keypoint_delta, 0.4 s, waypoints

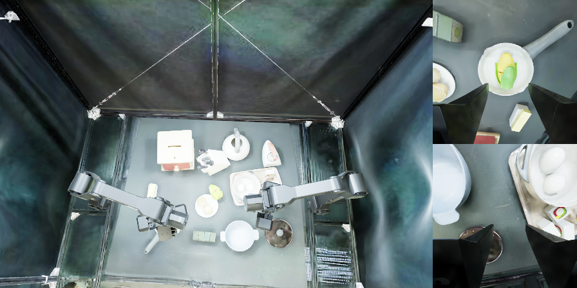R 196 1243 230, -5 100 2, 24 -1 97, 46. L -200 1230 181, -2 100 1, -97 -1 -26, 56. Camera 1329, 0 92 38, 100 0 0

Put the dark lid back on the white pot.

R564527412509500492511500501 L500500500504500501496500499
